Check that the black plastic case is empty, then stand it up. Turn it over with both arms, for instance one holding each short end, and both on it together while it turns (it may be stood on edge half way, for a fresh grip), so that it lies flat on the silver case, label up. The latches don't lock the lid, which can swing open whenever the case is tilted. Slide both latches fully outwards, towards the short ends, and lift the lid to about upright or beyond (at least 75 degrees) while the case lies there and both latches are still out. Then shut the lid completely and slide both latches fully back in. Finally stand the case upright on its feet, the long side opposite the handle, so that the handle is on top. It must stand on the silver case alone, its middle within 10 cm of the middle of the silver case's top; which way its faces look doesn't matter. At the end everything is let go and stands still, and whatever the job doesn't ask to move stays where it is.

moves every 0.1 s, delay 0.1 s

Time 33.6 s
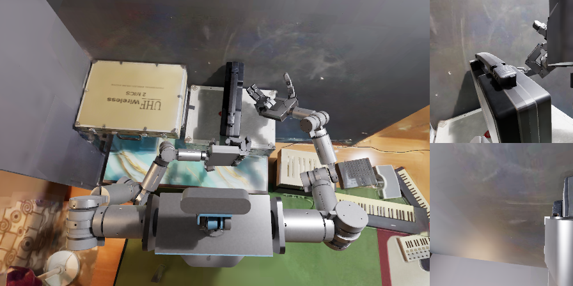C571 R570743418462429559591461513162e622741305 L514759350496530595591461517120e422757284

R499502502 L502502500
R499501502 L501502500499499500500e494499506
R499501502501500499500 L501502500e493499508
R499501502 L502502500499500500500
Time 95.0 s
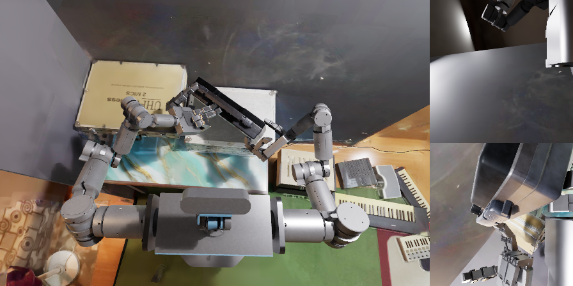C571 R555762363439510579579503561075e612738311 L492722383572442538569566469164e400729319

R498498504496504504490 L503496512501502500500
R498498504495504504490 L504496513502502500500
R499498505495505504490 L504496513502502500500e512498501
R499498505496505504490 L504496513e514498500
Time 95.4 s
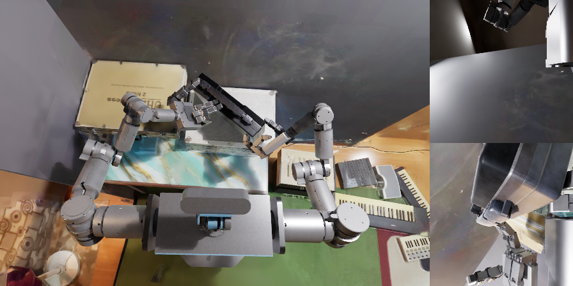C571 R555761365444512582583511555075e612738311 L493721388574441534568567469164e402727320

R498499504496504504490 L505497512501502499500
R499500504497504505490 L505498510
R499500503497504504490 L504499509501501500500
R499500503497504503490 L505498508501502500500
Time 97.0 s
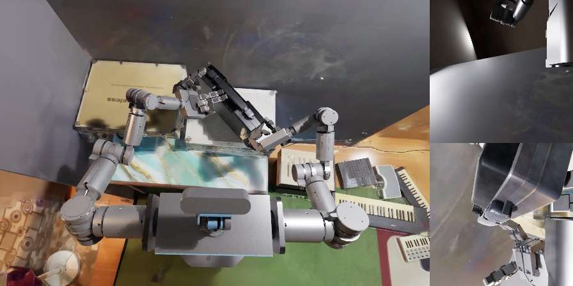C571 R553761369455514588587531539074e613741309 L499720399576440526566568468164e413723320

R501501501 L501499502
R499500501499502501490 L501500502
L501500502501501500500
R499500501499501501490 L502499502e507502498
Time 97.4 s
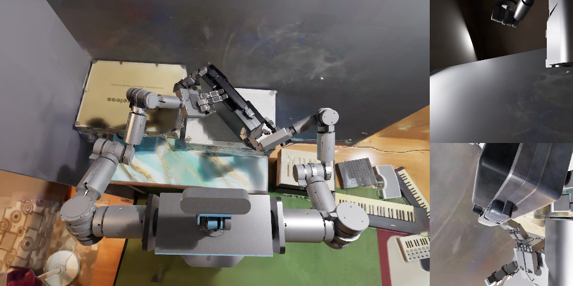C571 R553761369456515589587532537074e614741308 L499720400576440525565569467164e414722320

L501499502e508502498
R499501500499501502490 L501499502
R499501501 L502500502
R500500501499502501490 L502500502
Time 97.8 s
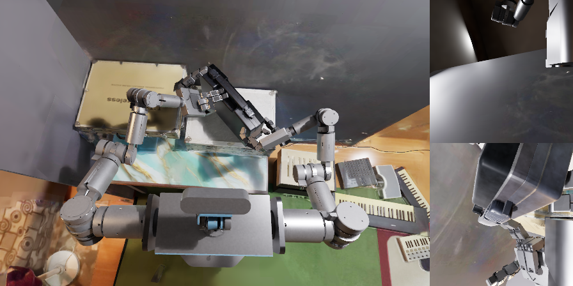C571 R553761369457515589587534536074e614742308 L500720401576440525565569467165e416722320

R500500501 L501499501501501500500
R499501501499501502490 L501499501
L501500502
Le506501498
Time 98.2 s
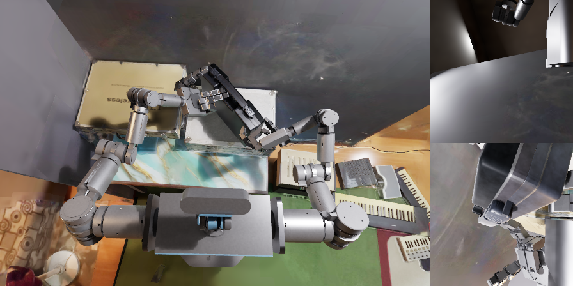C571 R553761370458515590587535534074e614742308 L501720402576440523564569467165e417721320

Le505502498
hold
hold
hold
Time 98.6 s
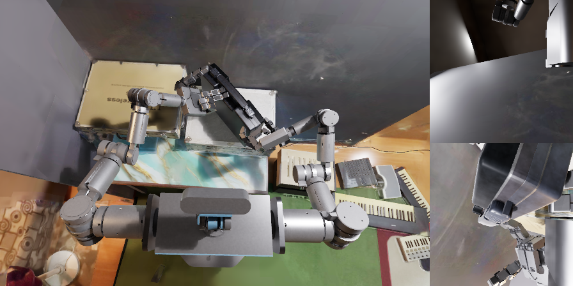C571 R553761370459516590587536534074e614742308 L501720402576440523564569467165e418721319

hold
hold
R499505503 L498505501501500499500
R498510505501500499490 L497510502
R498509503 L497510502
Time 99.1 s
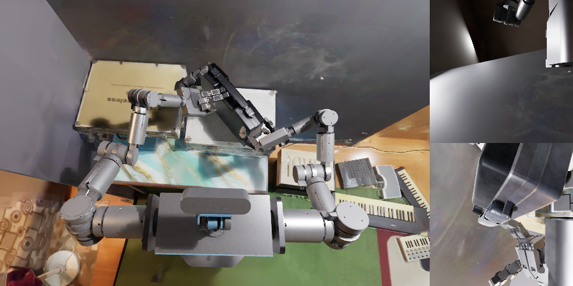C571 R553763370459515590587536534074e614742307 L500721402576439523565569468165e418723319

R500507500501500501490 L500509499501500500500
R502509497 L503511496502500501500
R503510496502500501490 L505513494
R502507498 L503509496501500501500
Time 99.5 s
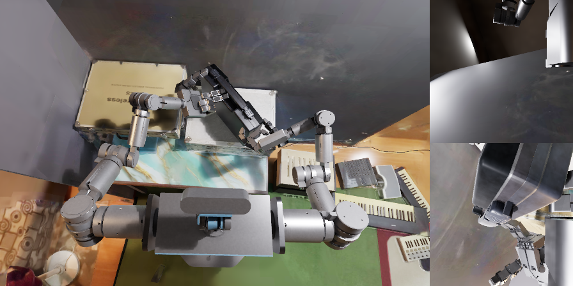C571 R553766370458512590587536535073e614744307 L501725402576438522565569469164e417726318

R501503499 L496503495
L491501493
L489501492
L489502492
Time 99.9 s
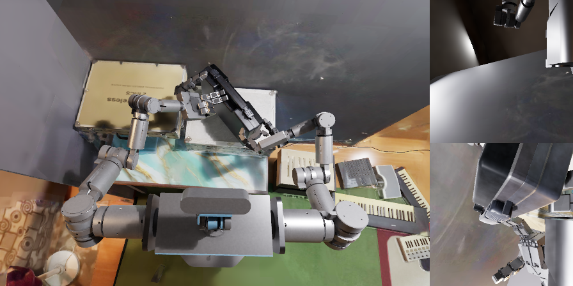C571 R553766370458510590586536536073e614745305 L499725399576438520565570470163e416730317

L488503492
L488503492
R504501503500500500520 L490500493
R508500506499500500520 L491498494
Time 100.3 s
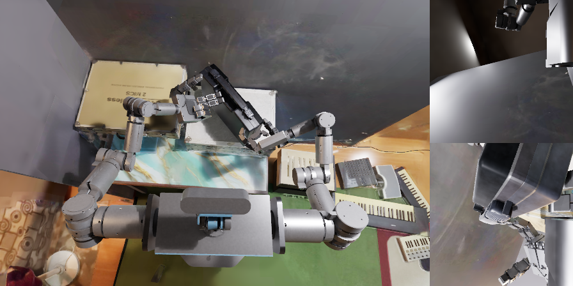C571 R553766371458510590586536536078e614745306 L494725395576438520565570470163e412734316

R508500505499500499527 L492496495
R505500504500500500518 L492495495
R503500503500500500515 L493493496
R502500502500500500509 L494493496
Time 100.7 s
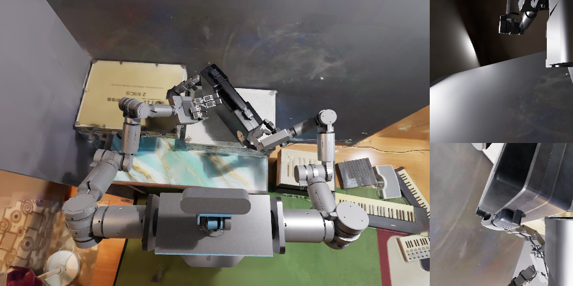C571 R556767372458512590586536535112e616742307 L491723393576439520564570470163e409735316

R504497497 L494494496
R507494492 L495495497
R507493490 L495495497
R507492490 L495495497
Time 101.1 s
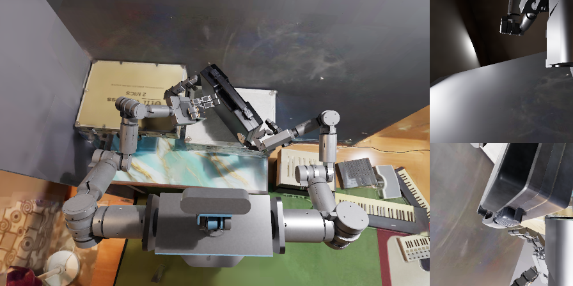C571 R558766370458512590586536535119e617743306 L489721391576439520564570470163e408735316

R507493491 L495496497
R505496494 L497498498
R510487487 L493489495
R516477478 L488479491
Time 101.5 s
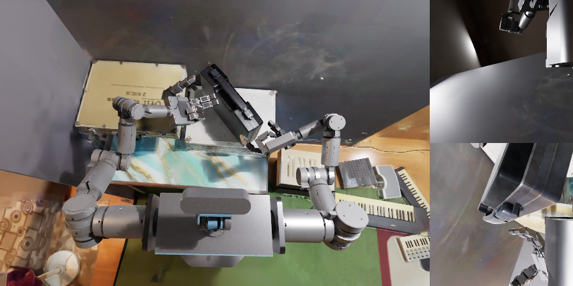C571 R561762366458512590586536535119e619745304 L487719389576439520564570470163e407734316

R518469477 L487471491
R516463478e518498496 L488469491
R509477488e513497498 L492481495
R503495498 L497495500
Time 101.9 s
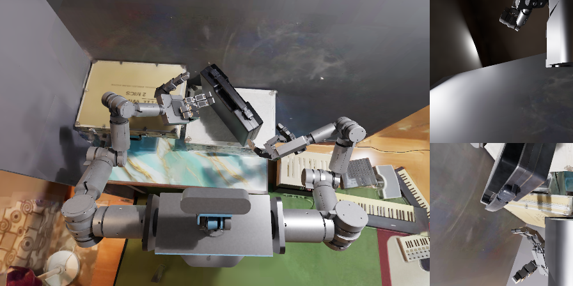C571 R567749357458512590586536535119e624747301 L482708385576439520564570470163e405730319

hold
hold
hold
hold
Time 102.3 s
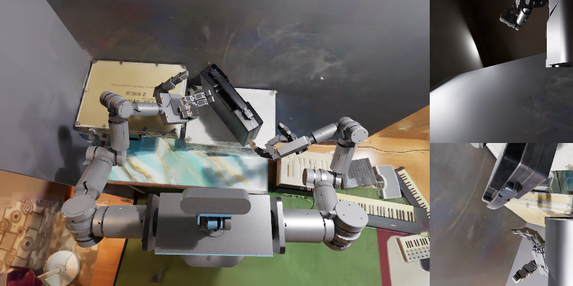C571 R568749357458511590586536535119e625746301 L482706385576438520565570470163e404729319

hold
hold
hold
hold
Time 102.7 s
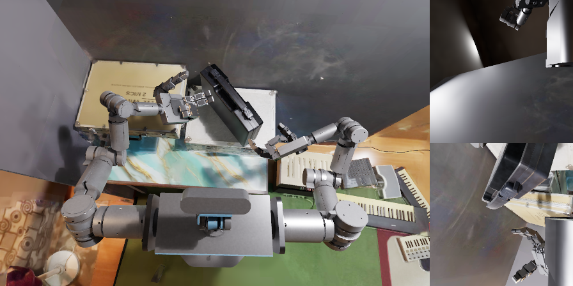C571 R568749357458511590586536535119e625746301 L482706385576438520565570470163e404729319

hold
hold
hold
hold
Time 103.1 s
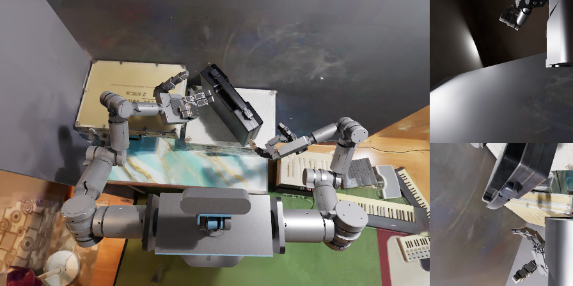C571 R568749357458511590586536535119e625746301 L482706385576438520565570470163e404729319

done
